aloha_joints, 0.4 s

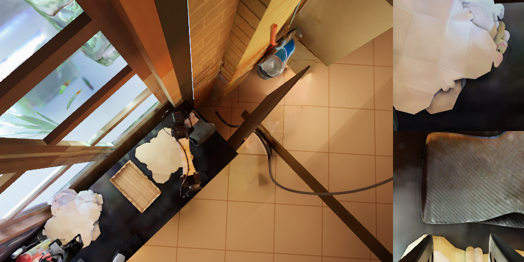R joints -31 108 106 -77 10 53, 323 -541 189, 9 -26 -96, -99 -9 -7, 42. L joints 12 77 97 -84 7 12, 273 352 293, 44 -2 -90, -2 -100 2, 98. Camera 188 -496 1382, 6 -6 -100, -68 -73 0
[0.217, 1.352, 1.695, -1.474, 0.114, 0.207, 1.00, -0.544, 1.878, 1.859, -1.340, 0.182, 0.933, 0.43]

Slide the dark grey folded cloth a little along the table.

[0.217, 1.352, 1.695, -1.474, 0.114, 0.207, 1.00, -0.571, 1.942, 1.925, -1.378, 0.207, 1.025, 0.42]
